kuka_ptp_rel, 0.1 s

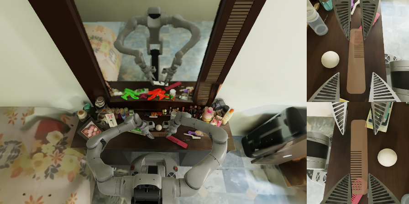R joints 24 -51 -115 -102 38 -32 48, 483 -124 92, -3 31 -95, 100 6 -1, 39. L joints 13 42 68 -109 -16 61 -58, 476 1 103, 2 -41 -91, -100 -6 0, 71. Camera -91 -46 1468, 56 3 -83, 2 -100 -2

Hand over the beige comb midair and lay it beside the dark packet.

R: GRIP(26.0)
L: PTP_REL {A1 0.00, A2 -0.04, A3 -0.01, A4 0.06, A5 0.04, A6 -0.01, A7 0.01}
L: GRIP(71.7)
